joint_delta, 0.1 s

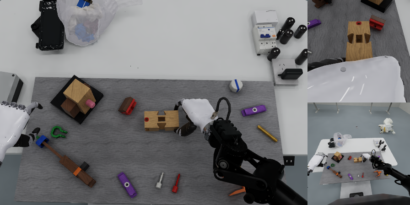R joints 34 -17 39 86 -97 14 -38, 435 -56 95, 0 74 -67, 100 4 4, 50, tips -56 106 188, -62 177 204, -63 120 151, -83 124 141, -103 129 132. L joints -25 65 -15 -97 110 44 14, 398 313 196, 40 -50 -77, 83 -17 53, 52, tips 35 104 188, 38 190 198, 43 127 147, 64 131 139, 85 135 132. Camera 150 3 977, 36 1 -93, 2 -100 0

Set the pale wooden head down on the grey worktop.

R496516505468512495504451t500500500i500500500 L560492420501513474486506t500500500i500500500
